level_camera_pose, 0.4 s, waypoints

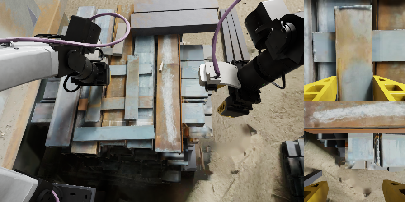R 146 454 213, -41 91 -1, 1 2 100, 61. L -199 522 321, -5 93 37, 100 5 1, 39. Camera 554, -5 91 41, 100 5 0
R536614303459591499501502600061 L450630330495593537600505501039

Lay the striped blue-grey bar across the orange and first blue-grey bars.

R536614303459591499501502600062 L450632333495591540600505501000
